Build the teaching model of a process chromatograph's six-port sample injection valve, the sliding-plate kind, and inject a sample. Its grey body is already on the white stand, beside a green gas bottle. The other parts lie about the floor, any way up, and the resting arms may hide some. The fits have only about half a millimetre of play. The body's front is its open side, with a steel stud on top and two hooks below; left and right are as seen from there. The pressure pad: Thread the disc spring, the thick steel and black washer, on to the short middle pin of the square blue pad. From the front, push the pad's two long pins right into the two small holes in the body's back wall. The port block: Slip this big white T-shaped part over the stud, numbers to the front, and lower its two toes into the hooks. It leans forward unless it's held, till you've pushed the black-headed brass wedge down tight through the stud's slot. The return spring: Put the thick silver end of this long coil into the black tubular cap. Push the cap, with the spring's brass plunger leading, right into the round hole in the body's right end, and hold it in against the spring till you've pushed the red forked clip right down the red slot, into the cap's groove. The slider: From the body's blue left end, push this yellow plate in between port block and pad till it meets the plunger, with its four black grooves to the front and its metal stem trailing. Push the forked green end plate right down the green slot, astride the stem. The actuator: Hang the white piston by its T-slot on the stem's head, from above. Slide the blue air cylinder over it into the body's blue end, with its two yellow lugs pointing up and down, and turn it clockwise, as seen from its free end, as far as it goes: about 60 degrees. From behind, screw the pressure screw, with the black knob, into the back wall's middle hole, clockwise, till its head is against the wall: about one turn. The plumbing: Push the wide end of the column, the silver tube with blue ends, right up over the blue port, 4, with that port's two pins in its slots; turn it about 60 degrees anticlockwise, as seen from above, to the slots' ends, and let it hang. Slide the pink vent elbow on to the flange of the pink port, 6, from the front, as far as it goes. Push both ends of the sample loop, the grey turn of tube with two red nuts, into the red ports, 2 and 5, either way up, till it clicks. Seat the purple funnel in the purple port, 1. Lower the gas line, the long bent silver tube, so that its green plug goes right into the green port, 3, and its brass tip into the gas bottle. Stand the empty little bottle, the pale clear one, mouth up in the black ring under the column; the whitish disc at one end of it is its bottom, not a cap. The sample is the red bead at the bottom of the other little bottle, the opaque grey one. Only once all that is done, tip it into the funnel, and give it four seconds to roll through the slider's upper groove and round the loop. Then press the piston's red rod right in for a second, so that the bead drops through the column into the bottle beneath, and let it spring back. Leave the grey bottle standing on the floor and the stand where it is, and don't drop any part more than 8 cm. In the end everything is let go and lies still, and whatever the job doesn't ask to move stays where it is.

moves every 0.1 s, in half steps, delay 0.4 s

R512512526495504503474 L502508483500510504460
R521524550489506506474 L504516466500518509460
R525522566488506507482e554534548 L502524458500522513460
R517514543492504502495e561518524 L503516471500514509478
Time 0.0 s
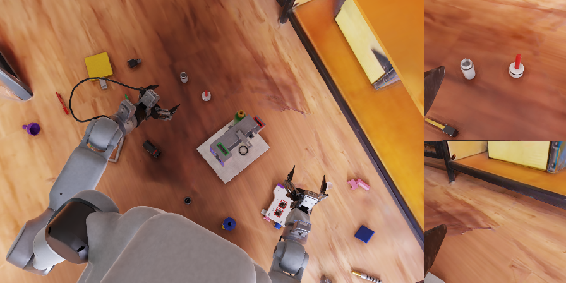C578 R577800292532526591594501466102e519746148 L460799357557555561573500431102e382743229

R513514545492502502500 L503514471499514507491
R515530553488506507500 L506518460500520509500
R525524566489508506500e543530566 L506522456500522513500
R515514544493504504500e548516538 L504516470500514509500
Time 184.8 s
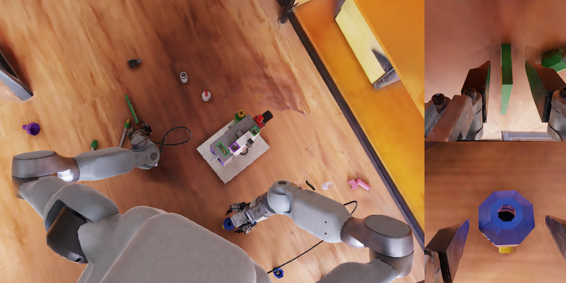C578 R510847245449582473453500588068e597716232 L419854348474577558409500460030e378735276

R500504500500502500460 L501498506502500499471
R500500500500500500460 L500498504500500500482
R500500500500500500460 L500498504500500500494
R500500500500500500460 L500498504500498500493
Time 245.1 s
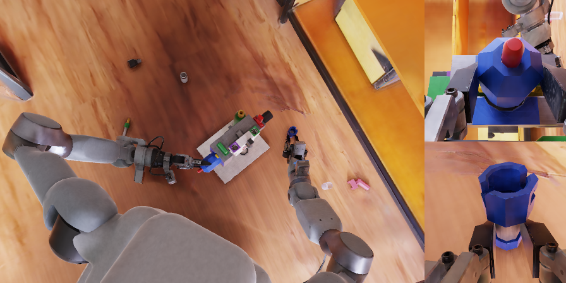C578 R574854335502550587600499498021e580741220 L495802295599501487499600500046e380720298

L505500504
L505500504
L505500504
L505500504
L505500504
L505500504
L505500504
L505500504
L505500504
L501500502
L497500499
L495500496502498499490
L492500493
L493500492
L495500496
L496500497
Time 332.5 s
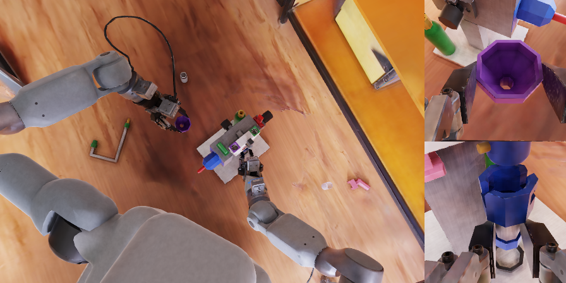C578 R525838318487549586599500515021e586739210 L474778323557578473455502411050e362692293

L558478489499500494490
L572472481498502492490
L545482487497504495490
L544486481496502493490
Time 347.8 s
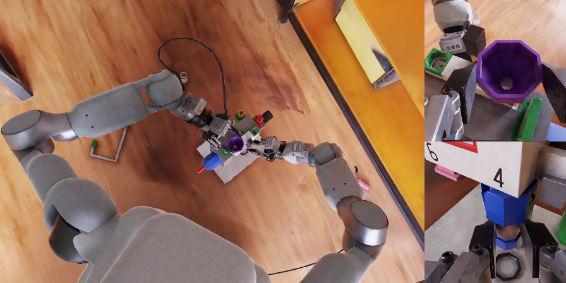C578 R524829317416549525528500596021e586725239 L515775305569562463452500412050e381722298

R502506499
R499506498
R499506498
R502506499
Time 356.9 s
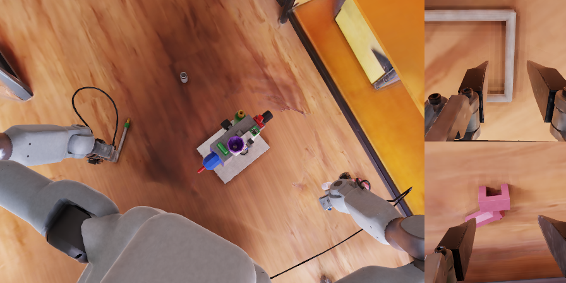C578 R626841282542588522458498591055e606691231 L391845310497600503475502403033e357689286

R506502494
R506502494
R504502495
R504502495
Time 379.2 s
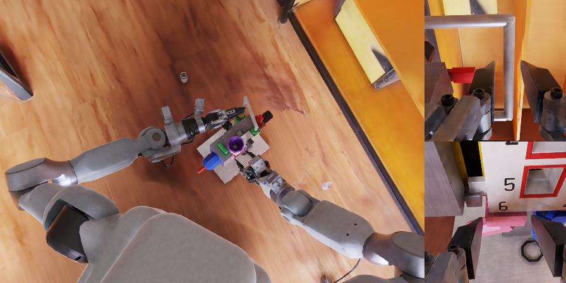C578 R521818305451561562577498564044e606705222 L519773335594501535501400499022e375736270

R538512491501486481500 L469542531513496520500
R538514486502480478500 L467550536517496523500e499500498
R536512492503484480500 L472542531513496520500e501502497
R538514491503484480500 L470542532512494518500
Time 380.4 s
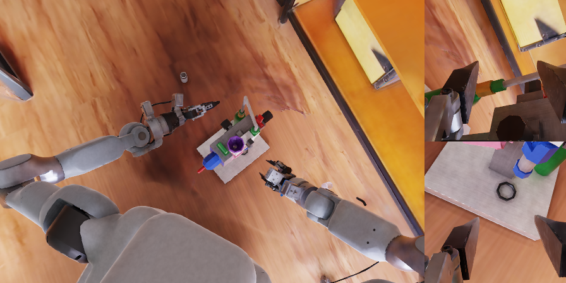C578 R541821295457576548543470585050e610690221 L498797350584526547542414473050e370729271

R532512492502484483500 L472542529512496518500
R539514488502480478500 L468550533517494523500
R535512490501484481500 L472542529513494520500e513518495
R534512491501484481500 L473544526512496518500
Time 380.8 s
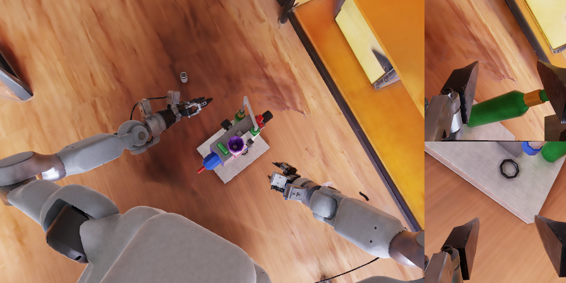C578 R548824293462581545527464589050e610686224 L492806356578534553556425466050e371730273

R539514488503480476500 L467548536517496523500
R534512491503484480500 L469544531513494520500
R531510490502484483500 L474542528512494518500
R537512489502480478500 L470550532515496524500
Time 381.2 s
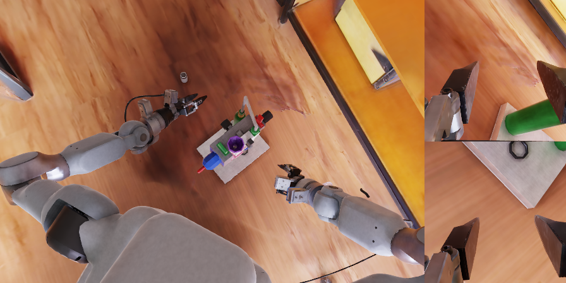C578 R554826291468585542511460591050e610684226 L486814362571539559567437460050e373732273

R535512493501484481500 L472544529511496519500
R534512491501482481500 L471542530512496518500
R539514488504478477500 L468548533517496523500
R534510491504484482500 L471544527513496520500
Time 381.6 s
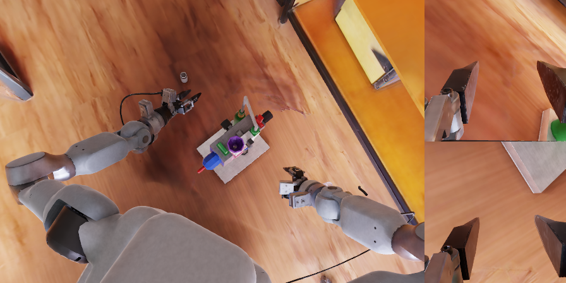C578 R561828289475588539493458590050e609681229 L480823369562542566577453457050e377735274

R534510491502484483500 L471544527511494521500
R538512491504480477500 L466550534515494524500
R535510493503484480500 L474544528512496518500e536528499
R533510489501484481500e488494527 L468546529513496520500e540528499
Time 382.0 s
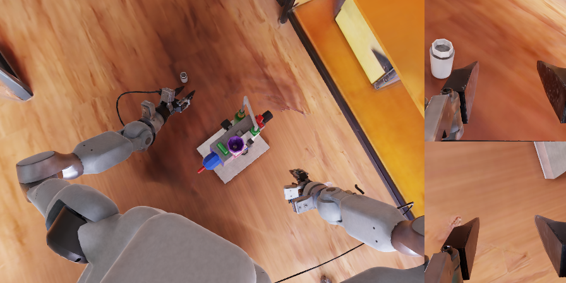C578 R567831287482591538475458587050e608680232 L473832375554543572584470455050e382739275

R538512491502480478500e483494532 L463548536515494524500
R532510492502482483500 L469542531511494519500
R537512489503482480500 L485522515505498509500
R546514489504476473500 L496508505
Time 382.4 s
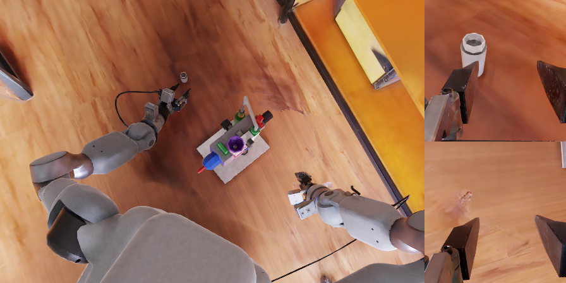C578 R574833285490592538459461583050e606679235 L468840381545543578589487456050e388744276

R548516483504474470500
R550518479503474471500 L506502499
R549520478501474472500 L504500500
R552518483503472471500 L504500500
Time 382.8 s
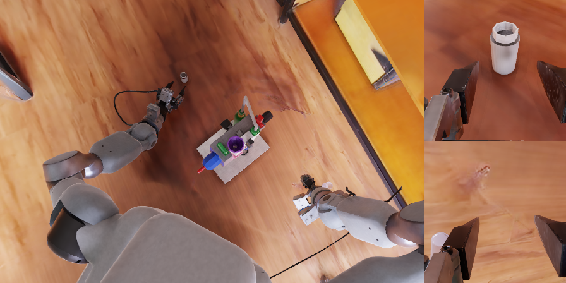C578 R582835283498592539442467575050e603679240 L463846386538542582591499458050e394747277

R548516483502474474500 L504500498
R541514482502480478500 L504500498
R532512487502484483500 L504500498
R518508490500490488500 L504500500
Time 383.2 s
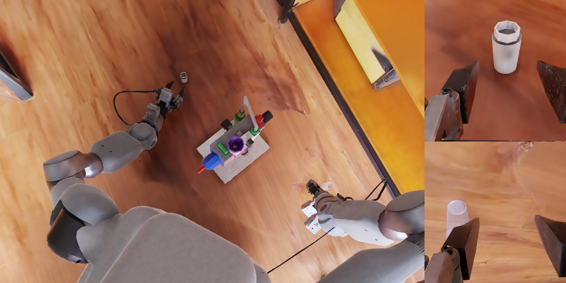C578 R591838281509590543423479561050e600681246 L462846386538542582591499458050e394747277

R515506494500492491500e508510486 L504500500
R514504497501490490500e514512479
R520504496502494492500
R514506497502494492500
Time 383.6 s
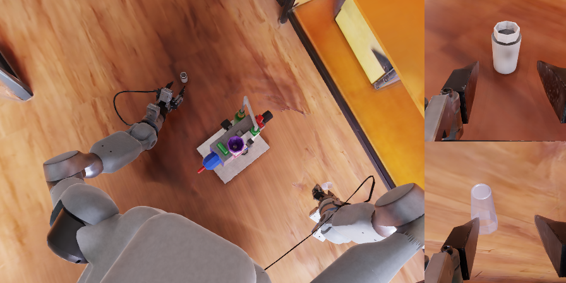C578 R599841278516588546414490550050e597685249 L463846386538542582591499458050e394747277

R516504496502492492500
R512506493501490493500e512510480
R512504498501492493500e519508472
R511502499
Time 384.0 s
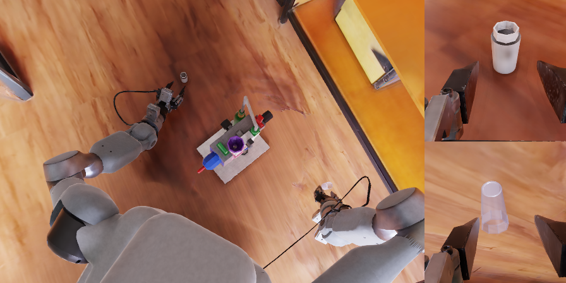C578 R601842277519586547411495545050e599687247 L463846386539542582591499458050e394747277

hold
hold
hold
hold
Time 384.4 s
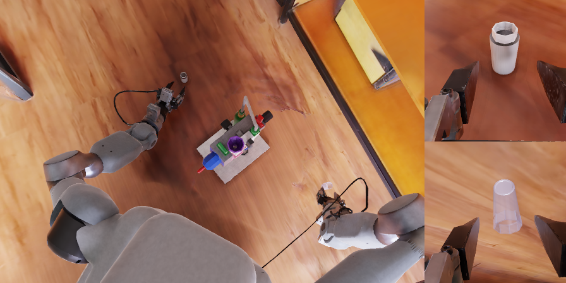C578 R604843276520585549408499540050e600689244 L463846386539542582591499458050e394747277

R501518506
R504532511500502500500
R501534515
R500524516e506524481
R500518513e510518476
R507514510
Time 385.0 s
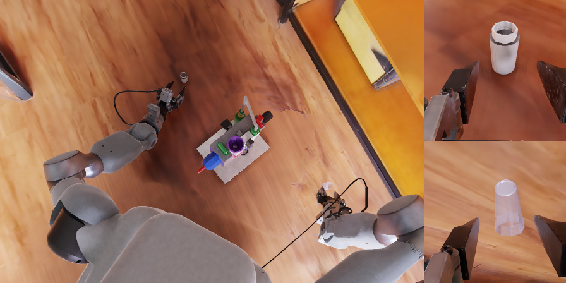C578 R605845277521585549408500540050e600691244 L463846386539542582591499458050e394747277

R503514510
R503512510
R498510508e507512480
R499510510e510512476
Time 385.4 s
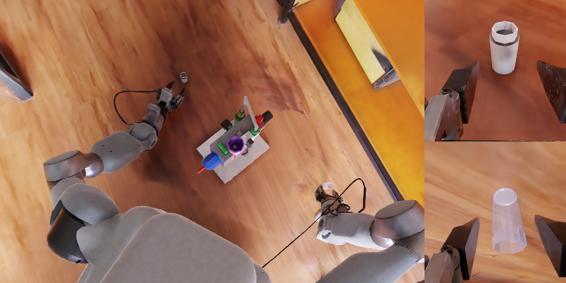C578 R605850279521585549408499540050e600696241 L463846386539542582591499458050e394747277

R504512507
R501508506499500498460
R500502504499500498460
R497500504500500500462e502500495
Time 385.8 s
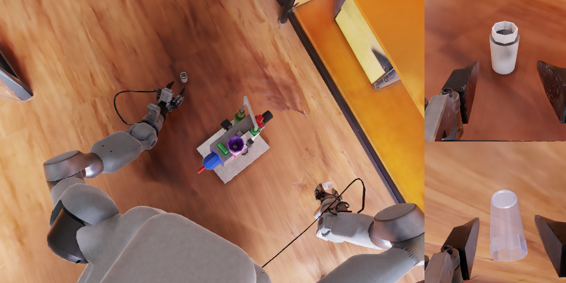C578 R605852280521585549408499540050e601698240 L463846386539542582591499458050e394747277

R498500501500500500476e503500494
R500500500500500500476
R500500500500500500476
hold
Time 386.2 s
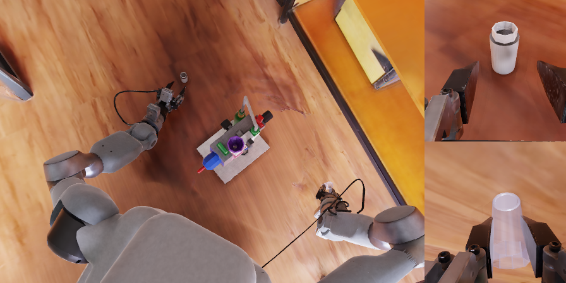C578 R606853281521585548408500540025e601699238 L463846386539542582591499458050e394747277

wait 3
R500488500
R500478500
R489450506500494500490
R480426509500490500490e524434485
R456450519501480502490e512456493
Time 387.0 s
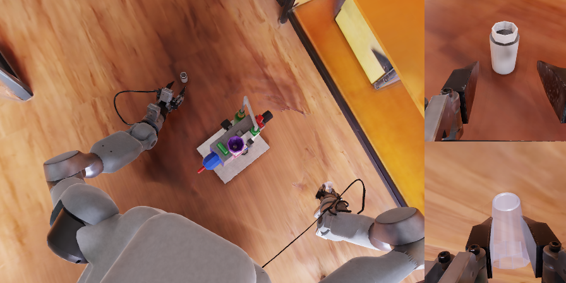C578 R606853281521585548409500540025e601699237 L463846386539542582591499458050e394747277

R436486524501472502490
R445502516500478500490
R450502516500478500490
R440502519500472500490e494506510
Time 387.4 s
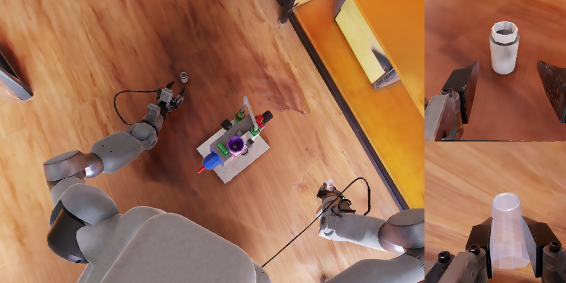C578 R603843283519585550406501535025e604691237 L463846386539542582591499458050e394747277

R451500518500478500490e501506497
R452502517501480502490
R440504519500472500490
R450504516500478500490
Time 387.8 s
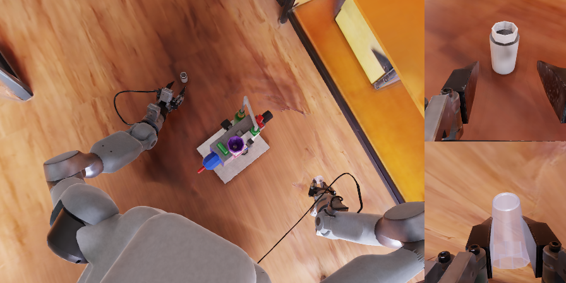C578 R592843286509585553401500517025e602690240 L463846386539542582591499458050e394747277

R452504517500478500490e492506511
R441504521500470500490e489506513
R451502520501480502490
R450502521500478500490
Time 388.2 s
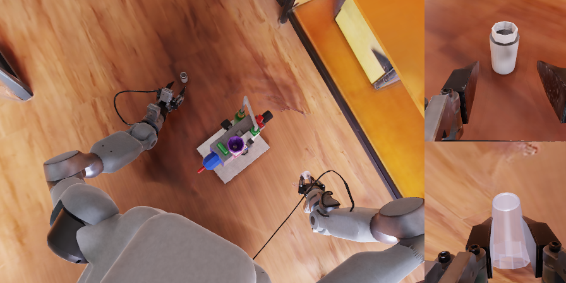C578 R581843291500584554400500500025e600691243 L463846386539542582591499458050e394747277

R438504520500470500490
R449500519500478500490e488504516
R457502517500478500490e489504513
R442502523500472500490
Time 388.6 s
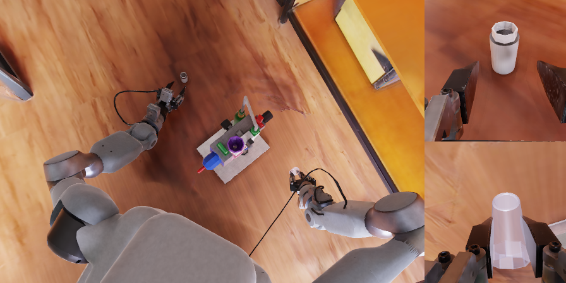C578 R571844294491584553401500484025e598692246 L463846386539542582591499458050e394747277

R451502520500478500490
R453502519502478499490
R443504520502470499490
R448502517500476500490
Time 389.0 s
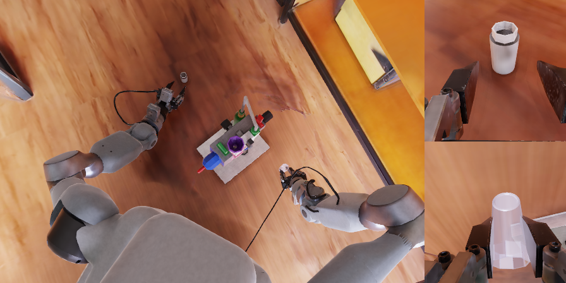C578 R561844298482584551406500466025e595693250 L463846386539542582591499458050e394747277

R458504516500480500490
R454504516500476500490e486508512
R451502518500478500490e489508508
R472500511500490500490
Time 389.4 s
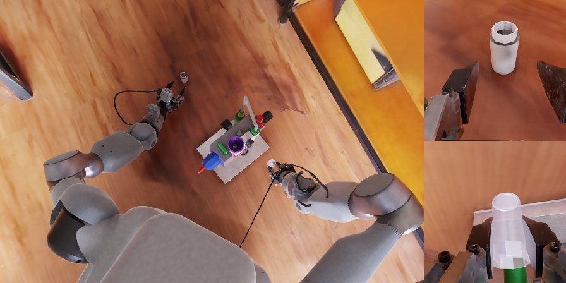C578 R549845302473584547414501449025e590693256 L463846386539542582591499458050e394747277

R475500509500490500490
R474502507500486500490
R473502510500488500490e497508499
R481502506500490500490e505510493
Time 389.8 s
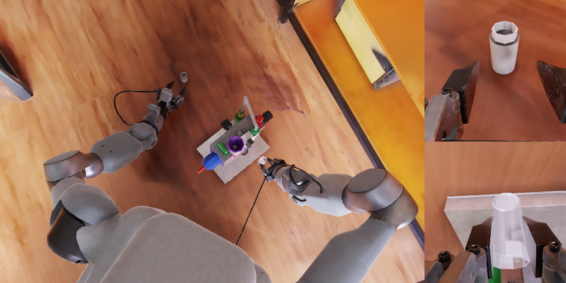C578 R542845305467584543422501438025e587695258 L463846386539542582591499458050e394747277

R481500506501494502490
R485500506500494500490
R484502504500492500490
R481500506500492500490e502508495
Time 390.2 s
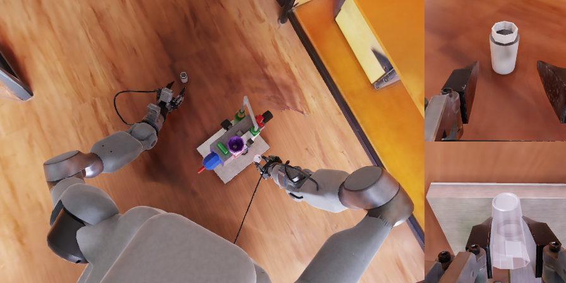C578 R537845306464584540427501432025e586695260 L463846386539542582591499458050e394747277

R486500503e508510489
R492498502
hold
hold
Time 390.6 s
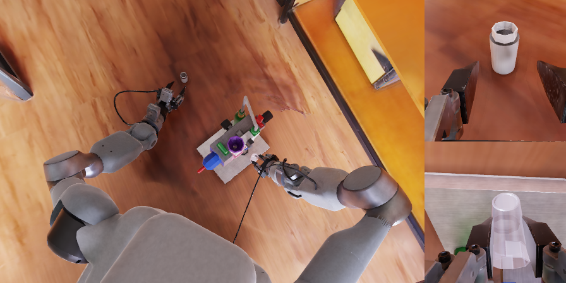C578 R534846307462584539430501428025e585696260 L463846386539542582591499458050e394747277

hold
R487500514
R478500526
R478500523
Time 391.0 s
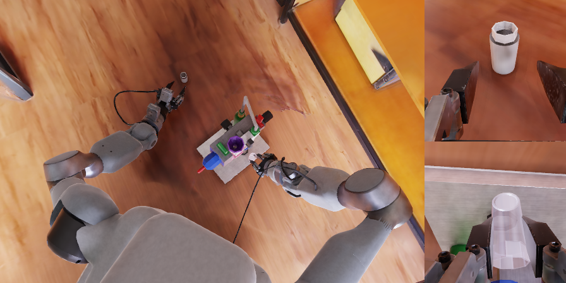C578 R533845308461584539431501428025e586697259 L463846386539542582591499458050e394747277

R482500517e502512495
R485502515e504514491
R484498520
R488500516
R487500514
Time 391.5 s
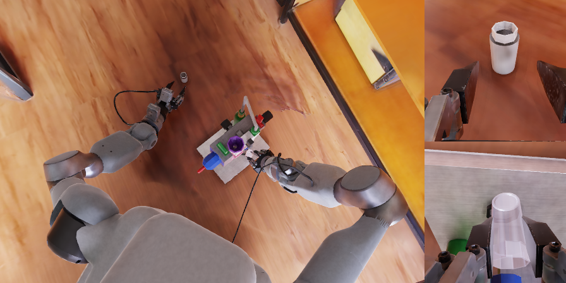C578 R530846311461584538431501427025e584698260 L463846386539542582591499458050e394747277

R486500512
R489500513e504514491
R488500511e507516487
R493500508
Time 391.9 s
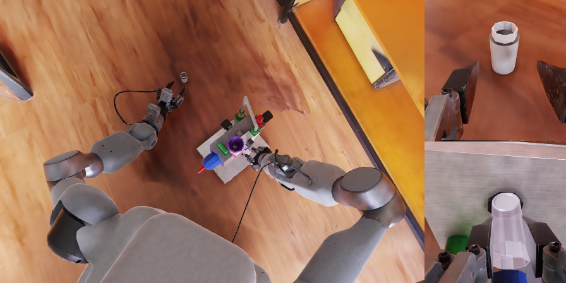C578 R528846314462584538431501428025e585700259 L463846386539542582591499458050e394747277

R496500505
hold
hold
hold
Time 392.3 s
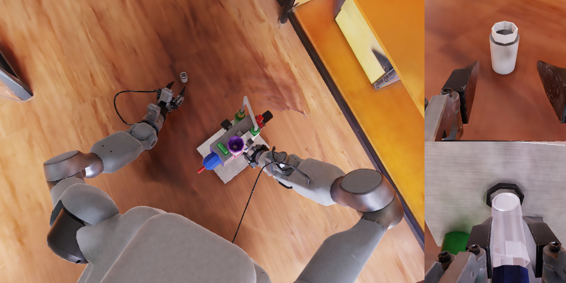C578 R526846316461584538431501428025e585702258 L463846386539542582591499458050e394747277

R500502500
R500504500
R498506501498500501490
R497506499
R498504501e508516485
R498506501e509516484
R501506502
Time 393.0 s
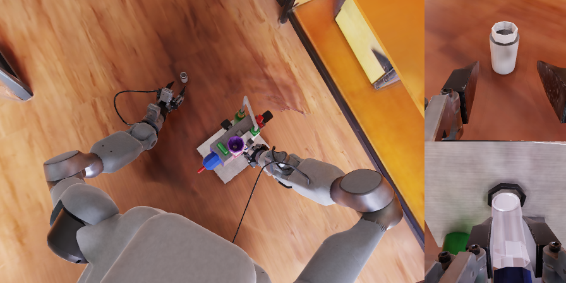C578 R526846316461584538431501428025e585703258 L463846386539542582591499458050e394747277

R500506500
R500506500
R500506500
R500504500e504510491
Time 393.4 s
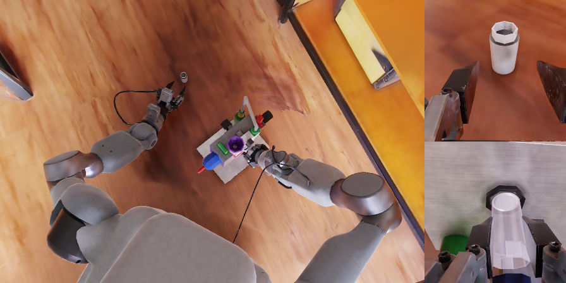C578 R525847316461584538431500428025e585705256 L463846386539542582591499458050e394747277

Re506510490
R503504496
R503504496
R503502496
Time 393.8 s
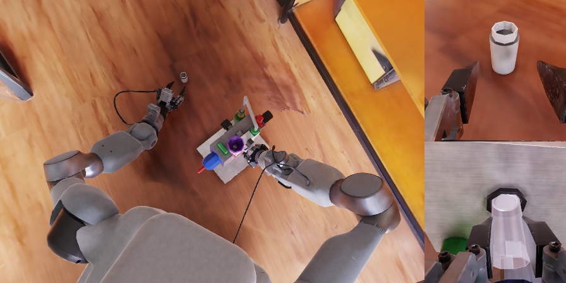C578 R525848317461584538431500428024e585706256 L463846386539542582591499458050e394747277

R503502496
R503504496
R503504496
R503502496
R503502496
R503504496
R503504496
R503502496
R503502496500500500514
R503504496500500500512
R503504496500500500510
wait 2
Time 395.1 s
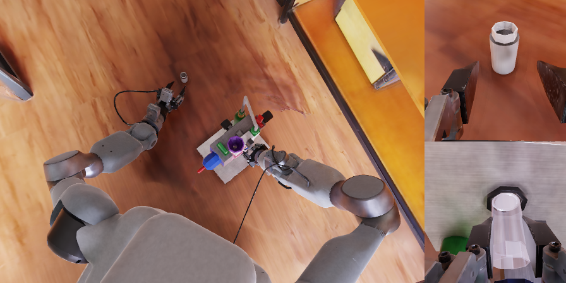C578 R525848317461584538431500428025e586707255 L463846386539542582591499458050e394747277

hold
hold
hold
hold
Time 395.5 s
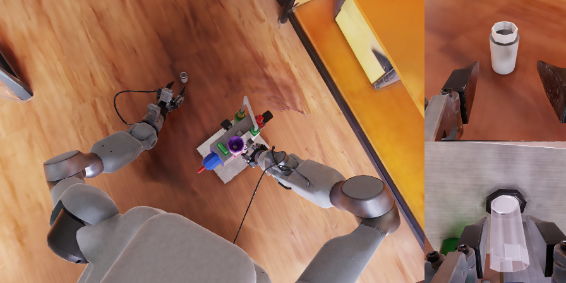C578 R525849317461584538431500428035e586707254 L463846386539542582591499458050e394747277

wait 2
R509494491
R518490483
R534484466499500498500
R541480455495502496500
R545480448495504496500
R536486444491506491540
R534496436485508485540
R526496436483508486540
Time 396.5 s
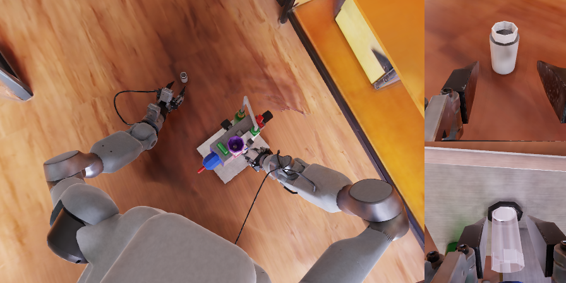C578 R531847311462585537431500428035e590704252 L463846386539542582591499458050e394747277

R515496460489504492524
R517496461491504491512
R529496448488508486500
R533498434482508485500e505476504
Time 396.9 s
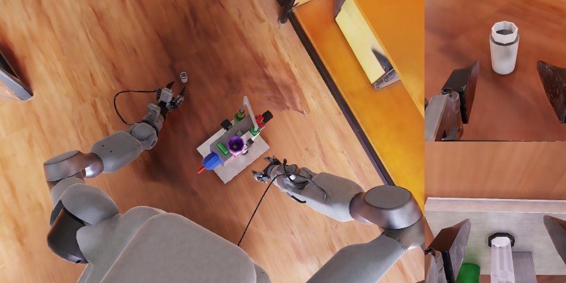C578 R539845299470590532427500431070e595698248 L463846386539542582591499458050e394747277

R516498459489504492500e499482507
R517496464491504491500
R528498446488508486500
R533498434485508485500
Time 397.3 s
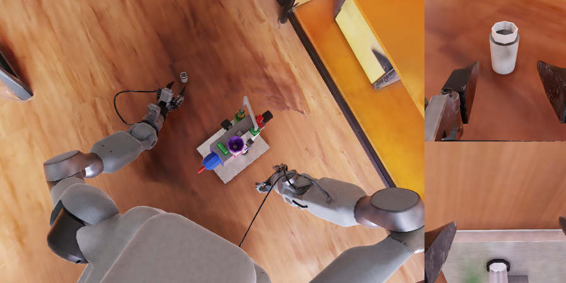C578 R545845289480595524424500435087e597694247 L463846386539542582591499458050e394747277

R518498458491504491500
R518496463490504490500
R529496448485508485500
R531498435483508486500
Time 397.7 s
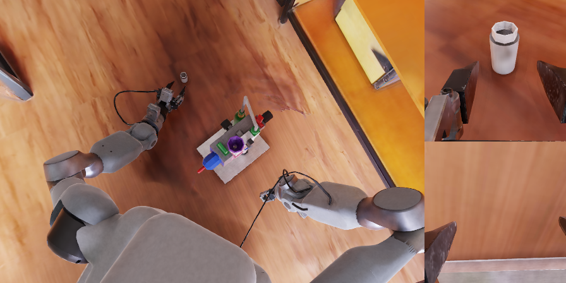C578 R550845279489598517421501439087e598692247 L463846386539542582591499458050e394747277

R519498460491504491500e497492506
R522498461490504490500e494494510
R527496449486506487500
R531498435485508485500
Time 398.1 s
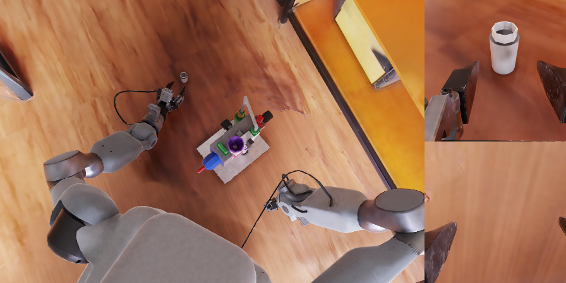C578 R556845268498600508418503442087e598691246 L463846386539542582591499458050e394747277

R519498460490506490500
R519500455488504491500e492498511
R528498446486506487500
R534498436484506484500
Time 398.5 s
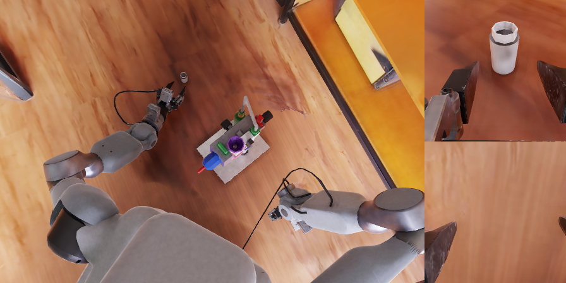C578 R561845258507600499416505446087e598690247 L463846386539542582591499458050e394747277

R519498460491504491500
R516500459489504492500e483498523
R529498445486508487500e478500530
R538498440484506484500
